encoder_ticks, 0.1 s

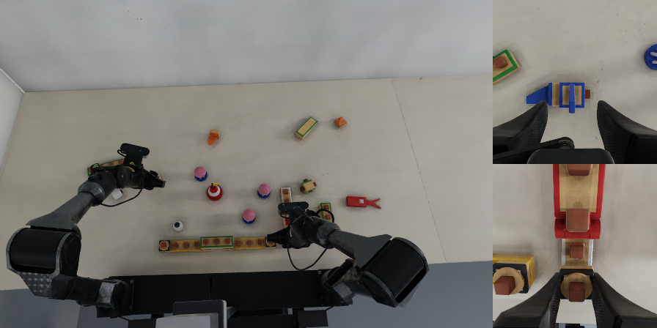R joints 38 81 -19 1 30 36, 126 -201 36, 2 2 -100, 1 -100 -2, 31. L joints -9 94 -45 -10 24 18, 332 236 84, 36 -12 -93, -31 -95 1, 51. Camera -40 -48 1013, 40 -3 -92, -5 -100 1
2485,2970,1829,2064,2388,2459,31,1944,3122,1536,1936,2316,2258,51

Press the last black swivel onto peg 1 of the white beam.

2512,2977,1843,2004,2357,2549,0,1944,3122,1536,1936,2316,2258,51
